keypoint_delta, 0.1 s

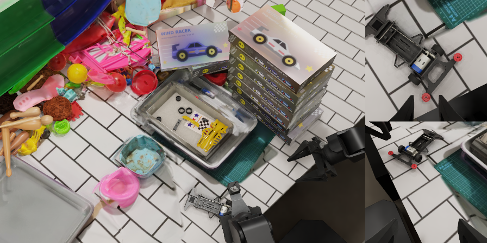R 301 1043 466, -80 57 -18, -21 0 98, 59. L 131 1073 341, -14 88 46, 96 0 29, 24. Camera 1151, 0 86 51, 100 0 0

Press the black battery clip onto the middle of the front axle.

R500500500500500496498500505 L483481531506499504496498504
